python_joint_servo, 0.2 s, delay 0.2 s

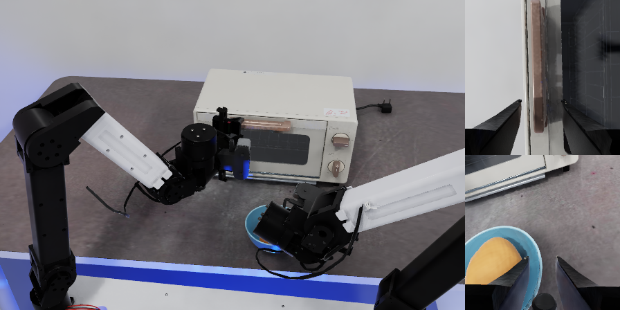R joints 74 67 28 -29 53 81, 192 -144 68, 81 -2 -59, -20 -95 -24, 26. L joints -49 99 42 55 -29 90, 364 5 183, 93 -36 -3, -2 3 -100, 40. Camera -485 -78 734, 80 9 -59, 11 -99 0
right.servo_j([1.284, 1.168, 0.482, -0.506, 0.931, 1.413])
right.gripper.move(0.026)
left.servo_j([-0.859, 1.719, 0.733, 0.955, -0.497, 1.566])
left.gripper.move(0.040)

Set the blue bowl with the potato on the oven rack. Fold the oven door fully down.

right.servo_j([1.244, 1.208, 0.450, -0.373, 0.900, 1.334])
left.servo_j([-0.844, 1.762, 0.789, 0.948, -0.475, 1.560])
